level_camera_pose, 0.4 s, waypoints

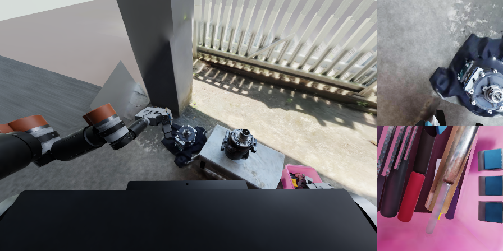R 751 880 146, 7 98 -16, -89 13 43, 48, tips -99 -60 140, -106 -121 140, -81 -139 137, -54 -155 134. L -120 566 390, 4 95 -32, -32 31 89, 109, tips -102 46 144, -137 175 141, -108 191 140, -76 201 139. Base. Camera 964, 0 79 61, 100 0 0
R688720286507598484411513543048t500500500i500500500m500500500r500500500 L470641348504595468468531589109t500500500i500500500m500500500r500500500 B500500500

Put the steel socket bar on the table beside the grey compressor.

R688724286507598484411513543048r501501499 L470641348504595468468531589112i500499500m500499500r500499500
